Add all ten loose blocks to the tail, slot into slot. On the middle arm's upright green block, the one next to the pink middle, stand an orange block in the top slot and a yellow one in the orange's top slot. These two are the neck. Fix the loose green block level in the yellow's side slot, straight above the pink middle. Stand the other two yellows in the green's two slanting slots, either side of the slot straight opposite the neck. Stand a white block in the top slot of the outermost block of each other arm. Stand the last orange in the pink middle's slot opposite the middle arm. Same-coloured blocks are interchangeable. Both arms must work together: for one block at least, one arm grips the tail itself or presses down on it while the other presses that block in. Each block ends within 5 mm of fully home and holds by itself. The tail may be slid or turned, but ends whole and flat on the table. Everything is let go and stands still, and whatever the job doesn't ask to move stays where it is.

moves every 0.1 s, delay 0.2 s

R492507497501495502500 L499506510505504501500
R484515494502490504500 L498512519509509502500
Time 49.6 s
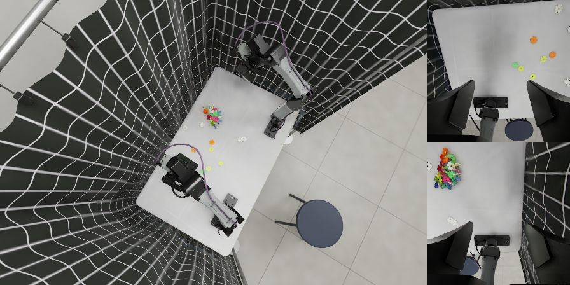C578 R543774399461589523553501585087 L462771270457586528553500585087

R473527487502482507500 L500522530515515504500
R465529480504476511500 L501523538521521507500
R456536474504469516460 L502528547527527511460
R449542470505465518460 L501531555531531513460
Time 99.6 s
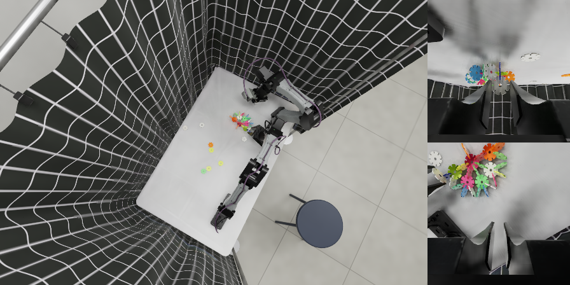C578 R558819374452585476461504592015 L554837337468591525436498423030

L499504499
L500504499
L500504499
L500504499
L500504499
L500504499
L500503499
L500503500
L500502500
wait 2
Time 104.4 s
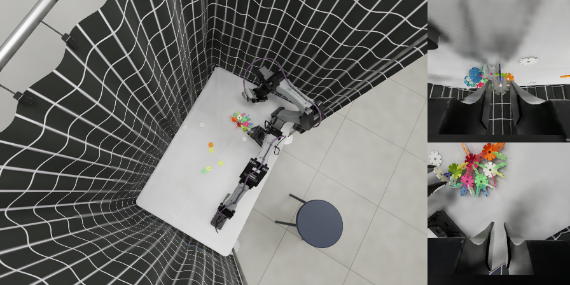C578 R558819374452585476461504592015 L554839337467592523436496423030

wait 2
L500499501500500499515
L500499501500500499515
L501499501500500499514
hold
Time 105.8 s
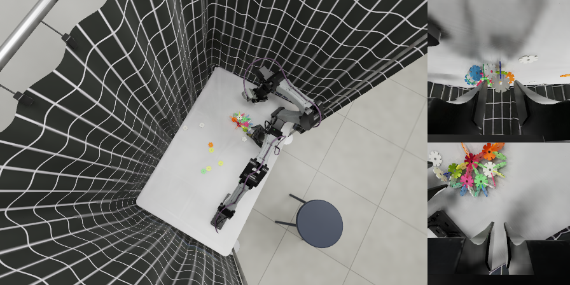C578 R558819374452585476461504592015 L554838337467592524436497423044

L507474486497494497500
L492479476495486492500
L478484468494479488500
R497495496499505493500 L460488457493472484500
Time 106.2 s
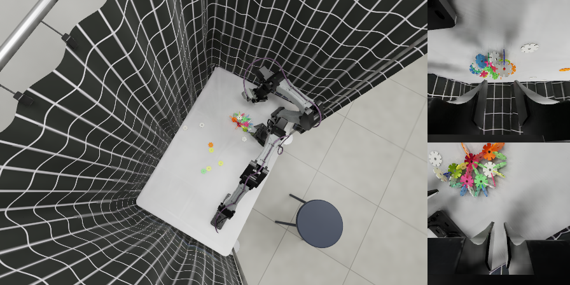C578 R558819374452585476461504592015 L557829336471592524438501421044

R493491492498509486500 L445491452492466481500
R486483487499514477500 L440498451492463479500
R484478485501521471500 L445503454494462477500
R480474479508528466527 L453511457496463475500
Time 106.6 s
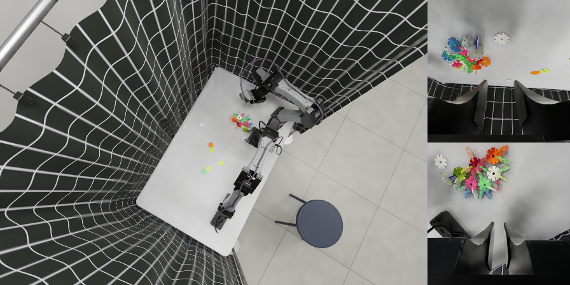C578 R553816371459588475460508591015 L541822323481597512463505407044

R480473475515534462527 L458515460498464474500
R482479473525538468516 L460516463500465474500
R487486476534541474500 L460515466502465474500
R497497480539541488500 L461515468505466474500
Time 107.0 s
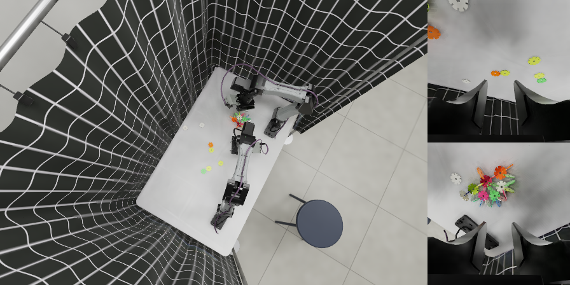C578 R539807359482598487475508597042 L521824307499600505502505400044

R499502484543539500500 L460515469506466474500
R500505487542535514500 L460519470508467474500
R495505488540531525500 L460522471509468475500
R494508489533526535500 L464526475509471477500
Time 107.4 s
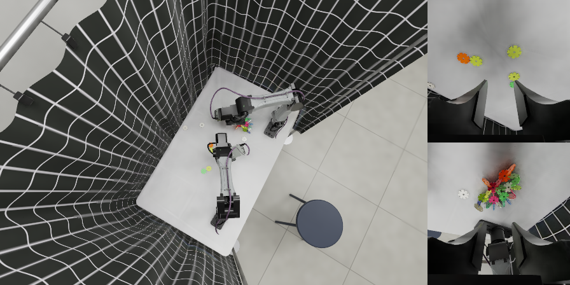C578 R535808345489597523501477597042 L503826293517597514541506409044

R493514490527522542500 L468527479510475479500
R493520490518517549500 L476527487510482483500
R493520487511512555500 L481527491510486487500
R497522486501507558500 L491524497508493491500
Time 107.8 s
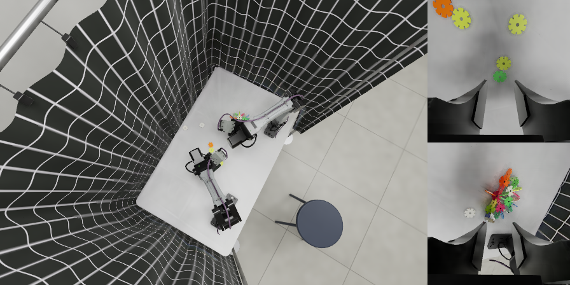C578 R537815336468581549524457587042 L489834281527592528570500429044

R499524484495503559500 L498523500505496492500
R500525486490501553500 L502517504504499494500
R498522486486499549500 L504513504502500494500
R496518488485498542500 L506512503501500495500
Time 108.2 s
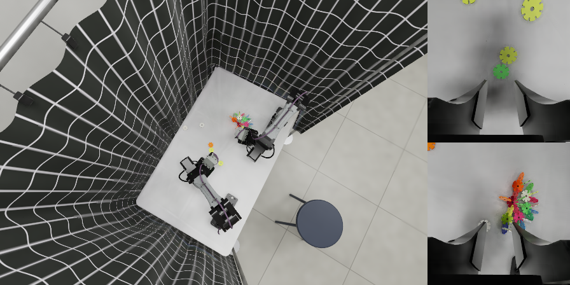C578 R543828330436559548538470588042 L485839279529589535575501434044

R496516490486497536500 L506511501500500495500
R494513495491498527500 L506511501500500495500
R494511501496498520500 L507511500500500494500
R493503504499500515500 L506510500500500495500
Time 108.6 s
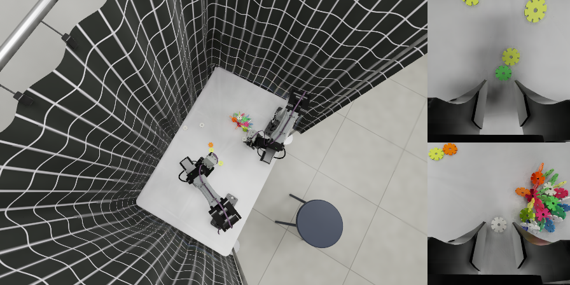C578 R546837326419545537539493592042 L485839280529589536575502434044

R493496505500500512500 L503506500500500497500
R493493505502500510500 L501502501
R494492507503499509500
R494492509505499508500
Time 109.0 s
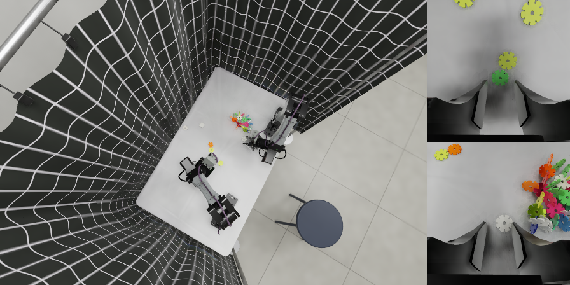C578 R546840324417542536539500592042 L487841280533588536575499434044

R495492510505499508500
R495492508505499507500
R496493505504500505500
R497494503502500504500
